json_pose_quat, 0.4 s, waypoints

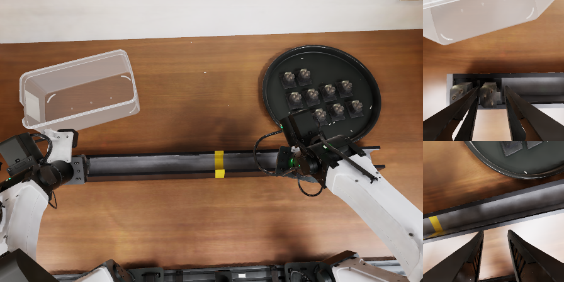R 262 -181 95, 23 -4 -97, -25 -97 -1, 42. L 296 370 77, 48 -1 -88, 0 -100 1, 39. Camera 66 24 792, 36 -1 -93, -4 -100 -1
{"right": {"position": [0.262, -0.181, 0.095], "rotation": [0.008, 0.985, -0.128, 0.116], "gripper": 0.042}, "left": {"position": [0.296, 0.370, 0.077], "rotation": [0.003, 0.969, -0.001, 0.248], "gripper": 0.039}}

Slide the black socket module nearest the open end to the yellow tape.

{"right": {"position": [0.261, -0.185, 0.070], "rotation": [0.025, 0.982, -0.144, 0.119], "gripper": 0.043}, "left": {"position": [0.294, 0.370, 0.075], "rotation": [0.003, 0.969, 0.000, 0.247]}}
